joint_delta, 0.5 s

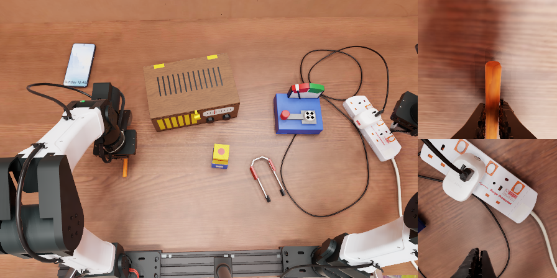R joints -30 104 90 -74 -3 2, 304 -427 148, 8 0 -100, -54 -84 -4, 0. L joints 1 103 60 -49 -1 0, 293 254 23, -3 0 -100, 1 -100 0, 10. Camera 65 30 792, 32 -1 -95, -3 -100 0

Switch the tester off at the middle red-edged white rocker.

R481756735438518516500 L499521505493502504494
